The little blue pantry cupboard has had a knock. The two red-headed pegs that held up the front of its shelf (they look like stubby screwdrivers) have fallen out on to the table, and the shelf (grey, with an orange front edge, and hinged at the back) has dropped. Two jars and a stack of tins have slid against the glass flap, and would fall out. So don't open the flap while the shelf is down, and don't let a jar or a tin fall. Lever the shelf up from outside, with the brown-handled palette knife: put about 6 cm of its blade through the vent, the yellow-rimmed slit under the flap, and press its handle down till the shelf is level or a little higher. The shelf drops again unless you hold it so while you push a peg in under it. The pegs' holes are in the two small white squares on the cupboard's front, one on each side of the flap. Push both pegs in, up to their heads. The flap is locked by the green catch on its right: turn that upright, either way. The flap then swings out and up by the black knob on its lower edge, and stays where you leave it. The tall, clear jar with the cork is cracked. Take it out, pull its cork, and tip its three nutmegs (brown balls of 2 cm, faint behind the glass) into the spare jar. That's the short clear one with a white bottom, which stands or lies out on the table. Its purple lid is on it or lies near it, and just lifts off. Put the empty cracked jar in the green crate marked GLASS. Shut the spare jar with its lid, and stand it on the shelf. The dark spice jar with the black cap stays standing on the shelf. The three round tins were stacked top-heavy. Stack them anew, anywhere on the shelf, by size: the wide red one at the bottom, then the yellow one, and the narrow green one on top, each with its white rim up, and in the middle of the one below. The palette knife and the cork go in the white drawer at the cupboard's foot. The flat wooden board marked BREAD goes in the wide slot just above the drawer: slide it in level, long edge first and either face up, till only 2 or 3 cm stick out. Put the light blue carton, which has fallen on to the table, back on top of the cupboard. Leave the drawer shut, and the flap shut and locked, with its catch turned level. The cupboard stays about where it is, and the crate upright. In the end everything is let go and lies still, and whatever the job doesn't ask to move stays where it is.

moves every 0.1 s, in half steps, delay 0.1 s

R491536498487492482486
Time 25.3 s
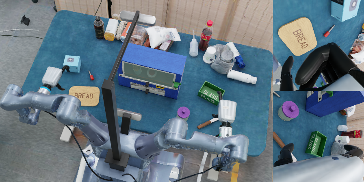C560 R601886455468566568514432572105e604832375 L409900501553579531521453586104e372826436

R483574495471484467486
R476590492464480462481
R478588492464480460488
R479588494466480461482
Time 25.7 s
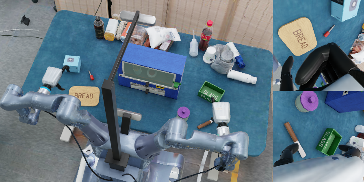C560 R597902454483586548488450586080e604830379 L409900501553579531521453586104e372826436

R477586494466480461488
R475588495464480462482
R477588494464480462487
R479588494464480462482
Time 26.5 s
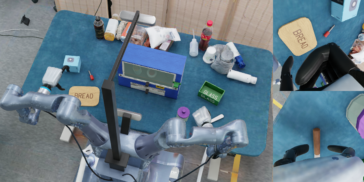C560 R591932451521597511455499590039e605830390 L409900501553579531521453586104e372826436

hold
hold
hold
R517506505
R534512508
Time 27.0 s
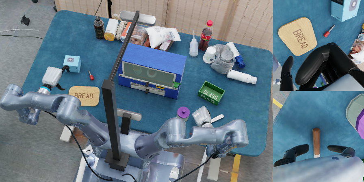C560 R592932452520597511456499590039e605831390 L409900501553579531521453586104e372826436

R525522504
R504530501
R494534499
R497534496
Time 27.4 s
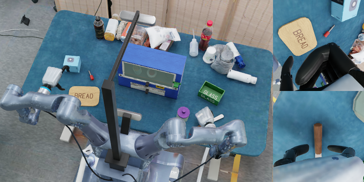C560 R595937453521597511455500589039e605835391 L409900501553579531521453586104e372826436

R497526496
R497520496
R497510496500500502462
R497504496500500502462
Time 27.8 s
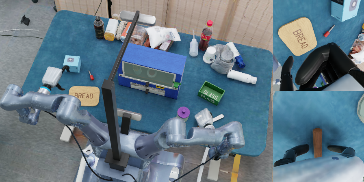C560 R595941453520597511455499589015e604838392 L409900501553579531521453586104e372826436

R499502496500500500489
R499502496500500500489
R500502498500500500488
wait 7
R500480498 L508518513508510523489
R500460498 L517536523519518545489
R504448501 L527542527520524551484
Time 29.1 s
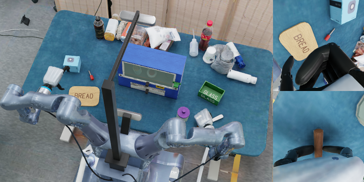C560 R594938452520597511455499589016e604836391 L410903503540585533535452581095e373828438

R505448503 L526542530520524551489
R505468505 L526542530522524551484
R505488505 L525544528519522549489
R503496504 L525544528520522551485
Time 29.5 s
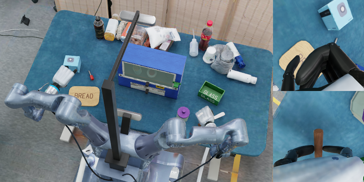C560 R595932452520597511455499589016e605829391 L414912509511590543564461566071e375834443

R503496504 L525544528520522551489
R503496504 L527544527520524551486
R501496504 L525544528520524551490
R501496504 L525546528518522552485
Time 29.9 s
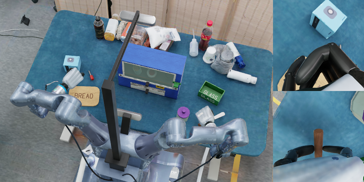C560 R595931452520597511455499589016e605829391 L418920516484580557586482549050e379840448

R501498504 L525546526518522552489
R503498504 L517528515509512529500
R503498504 L507512503501504506500
R501498504
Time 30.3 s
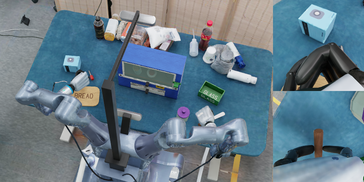C560 R595931452520597511455499589016e605829391 L421926519473571565592499539038e382844451

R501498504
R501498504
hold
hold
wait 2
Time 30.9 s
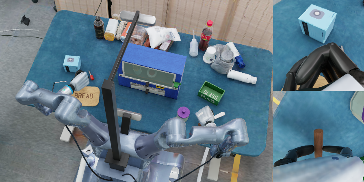C560 R595931452520597511455499589016e605829391 L421926519473571565592499539038e383844452

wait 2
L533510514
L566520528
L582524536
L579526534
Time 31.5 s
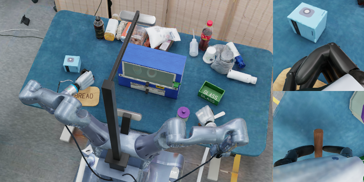C560 R595931452520597511455499589016e605829391 L431929524473571566592499538038e386848454

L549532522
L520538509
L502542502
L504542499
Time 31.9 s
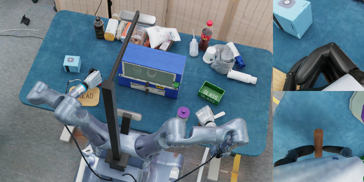C560 R595931452520597511455499589016e605829391 L437937527473571565592499539038e392855456

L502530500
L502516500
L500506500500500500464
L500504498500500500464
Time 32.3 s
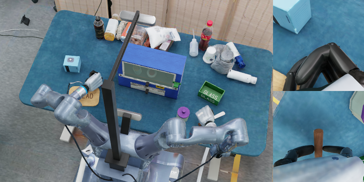C560 R595931452520597511455499589016e605829391 L438941527473571566592499539009e395859455

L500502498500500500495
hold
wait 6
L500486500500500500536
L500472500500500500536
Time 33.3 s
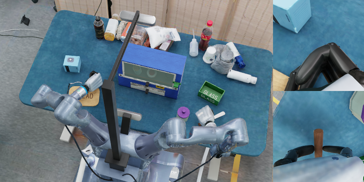C560 R595931452520597511455499589016e605829391 L439940526474571566592498538009e394858456

L493460505500498500523
L491456506500500500506
L474444513500512502500
L459436518500522502500
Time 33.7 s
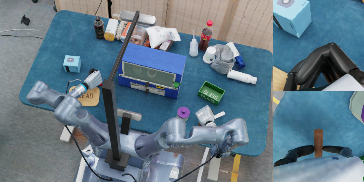C560 R595931452520597511455499589016e605829391 L437932526477572565593498536028e390850458

L444426525503530504500
L442424525505536505500
L463450519507522505500
L491482508505508503500
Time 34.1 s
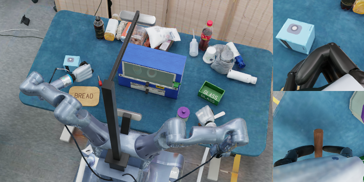C560 R595931452520597511455499589016e605829391 L427920530488571569598498519028e387839460

hold
hold
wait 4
L529516482491496508500
L561532464484492513500
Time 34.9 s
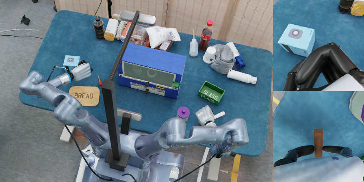C560 R595931452520597511455499589016e605829391 L429920529486571569598502518028e388837461

L576538458480490514500
L570538461480488514500
L570540459478488514500
L572540458478488514500
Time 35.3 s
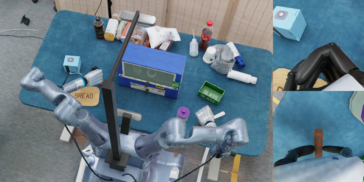C560 R595931452520597511455499589016e605829391 L442927522475576560596514522028e389835464

L549544471483492507500
L525546483490496500500
L503544495
L501544496
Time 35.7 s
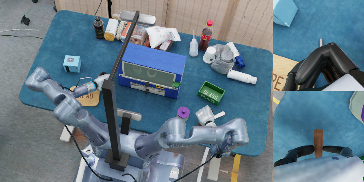C560 R595931452520597511455499589016e605829391 L451936517469580552595521525028e393840466

L500530498
L500518498
L500508500500498500468
L498504498500498500468
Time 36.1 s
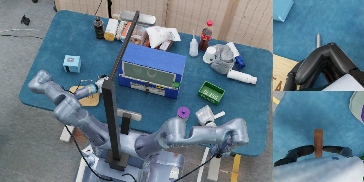C560 R595931452520597511455499589016e605829391 L451941517469580552595521525016e395844466

L498500500500500500488
L498500500500500500488
L498500500500500500488
hold
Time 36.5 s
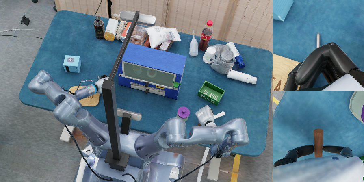C560 R595931452520597511455499589016e605829391 L451941517469580552595521525016e395844465

hold
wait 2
R458474502500484500490 L498480500
R414446506500470500490 L498460500
R392438512502462500490 L498450502
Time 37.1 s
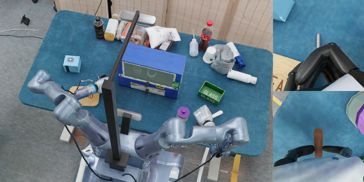C560 R586926453519597513446499584016e605825393 L451937517469580552595521525016e394842466

R394444511502462500490 L501448504
R389456514500462500490 L500470502
R385466517500462500490 L500490502
R380482520500460500490
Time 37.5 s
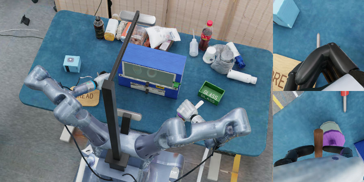C560 R563916456515597519426499567016e604818400 L451931517469580552595521525016e392836466

R380496520500460500490
R375512519498460500490
R376520521498460500490
R384520521498464502490
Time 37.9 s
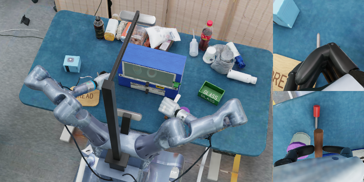C560 R539918460510597522410500543016e601821411 L451931517469580552595521525016e392836466

R392518522500466502490
R437512524500478500490
R476504527500490500490
R499502518
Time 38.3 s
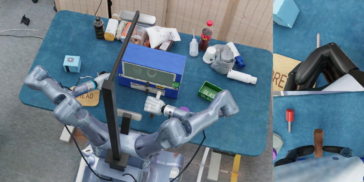C560 R526920465506597522404499529016e597825421 L451931517469580552595521525016e392836466

R497500507
hold
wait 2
L533472468504498501490
L565446435511496502490
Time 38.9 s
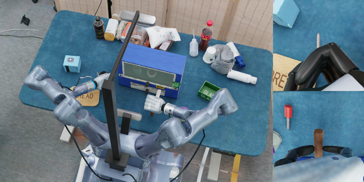C560 R526920466506597523404499528016e596824423 L452929515467577555594523525016e393838467

L584438417508494497490
L581440418508494499490
L548466451
L515494483
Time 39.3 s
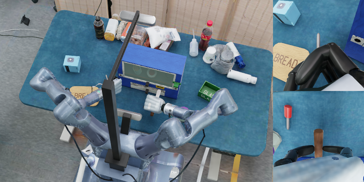C560 R526920466506597523404499528016e596824423 L468917500467574558594520528016e397843468

L496502503
hold
hold
R501500504
R501500508
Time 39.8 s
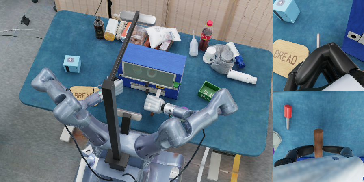C560 R526920466506597523404499528016e596824423 L467917501466574558593520529016e398844468

R504500509500498502490
R504500509
R504502511
R502500512
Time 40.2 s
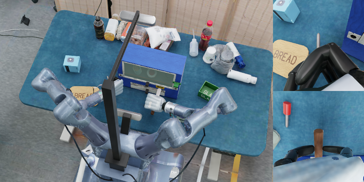C560 R526920469505597523404498527016e595824424 L467917501466574558593520529016e398844468

R503500508
R504500509
R506502511
R504500509
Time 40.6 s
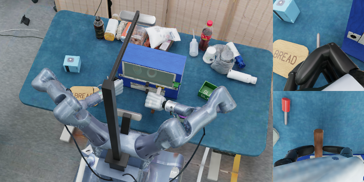C560 R527920471505597523404498527016e595824426 L467917501466574558593520529016e398844468

R503502508
R504500511
R504500509
R501500504
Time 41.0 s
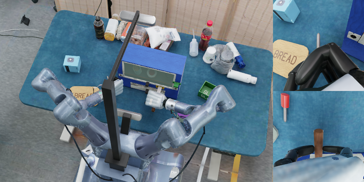C560 R527920473505597523404498527016e594823427 L467917501466574558593520529016e398844468

hold
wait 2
R507502515
R510502533
R512498543
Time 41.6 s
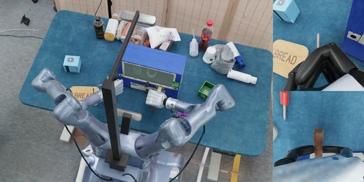C560 R529921476505597522404498528016e593823428 L467917501466574558593520529016e398844468

R509498539
R511500539
R511500539
R506504523508498497490
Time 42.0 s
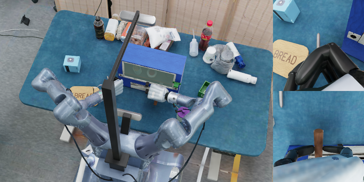C560 R531920484505597522404498528016e591823431 L467917501466574558593520529016e398844468

R501508506515498495490
R499514496522502496490
R498516498528502495490
R498516500530504495490
